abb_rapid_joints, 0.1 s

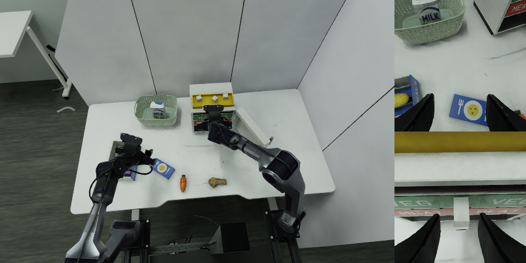R joints 42 113 -83 -45 42 70, 433 -57 152, 66 -2 -75, -1 -100 2, 36. L joints -8 60 -45 -17 42 26, 277 231 229, 61 -26 -75, -39 -92 0, 49. Camera -99 32 1038, 48 -1 -88, -7 -100 -2
T_ROB_R: MoveAbsJ [41.5,112.8,-82.8,-45.0,42.1,70.3], vmax, fine, tool0;
T_ROB_R: g_MoveTo 36.2;
T_ROB_L: MoveAbsJ [-7.7,59.9,-45.5,-17.5,41.5,26.1], vmax, fine, tool0;
T_ROB_L: g_MoveTo 49.5;

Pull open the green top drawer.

T_ROB_R: MoveAbsJ [41.0,112.8,-83.0,-45.1,41.4,70.8], vmax, fine, tool0;
T_ROB_R: g_MoveTo 35.3;
T_ROB_L: g_MoveTo 50.0;
